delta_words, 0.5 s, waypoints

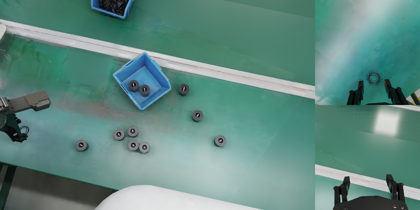R 445 697 246, -3 60 80, 100 -3 5, 72. L -399 875 158, 0 100 1, 49 1 -87, 43. Camera 903, 0 97 25, 100 0 0

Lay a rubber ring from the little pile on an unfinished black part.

L down 16 tipaway 0 open 1
